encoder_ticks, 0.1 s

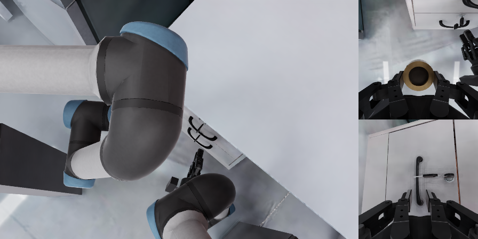R joints -192 55 46 -254 -135 -63, 258 -104 202, 95 8 -31, 32 -12 94, 24. L joints -188 -9 128 -211 -86 -54, 238 93 406, 7 -3 -100, -34 -94 0, 48. Camera 60 -102 1585, 21 8 -97, 36 -93 0
-134,2671,2566,-846,515,1333,24,-87,1940,3504,-356,1067,1432,48

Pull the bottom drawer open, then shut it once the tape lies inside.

-141,2682,2545,-847,523,1322,24,-90,1946,3499,-354,1068,1430,8
